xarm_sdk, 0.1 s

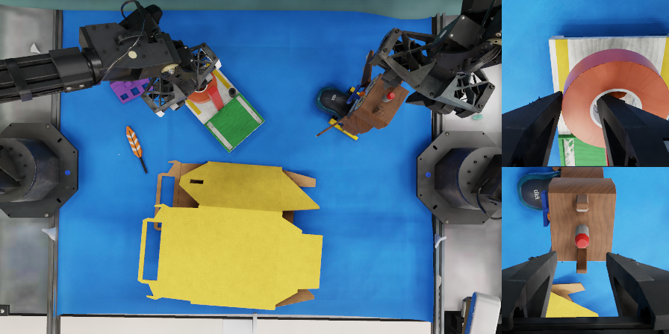R 137 -241 228, -1 0 -100, -50 -86 1, 36. L 171 125 68, 1 3 -100, 67 -75 -2, 24. Camera 3 -3 722, 2 0 -100, 2 -100 0
right.set_servo_cartesian([137.1, -241.3, 228.3, 179.5, 0.5, -30.2])
right.set_gripper_position(475)
left.set_servo_cartesian([171.2, 125.3, 67.7, -179.1, -1.3, 41.7])
left.set_gripper_position(321)

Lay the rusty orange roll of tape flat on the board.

right.set_servo_cartesian([138.6, -242.6, 229.5, 179.5, 0.4, -30.3])
right.set_gripper_position(459)
left.set_servo_cartesian([171.3, 123.4, 65.7, -178.7, -1.0, 42.4])
left.set_gripper_position(0)
